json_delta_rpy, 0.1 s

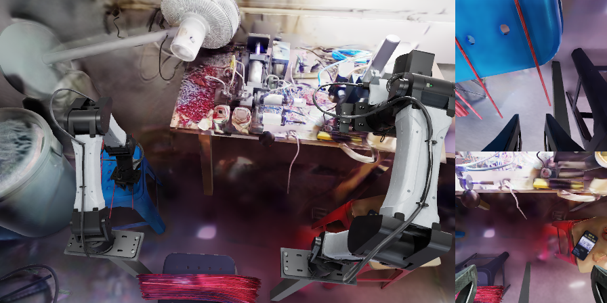R 276 -348 308, 46 1 -89, 1 -100 -1, 98. L 273 382 -200, -23 12 -96, 0 -99 -12, 22. Camera -192 -46 838, 55 3 -83, 10 -99 3

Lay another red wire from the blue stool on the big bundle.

{"left": {"position": {"x": 17.3, "y": 17.5, "z": -0.6}, "rotation": {"roll": -0.9, "pitch": -2.6, "yaw": 2.0}, "grip": 0.23}}
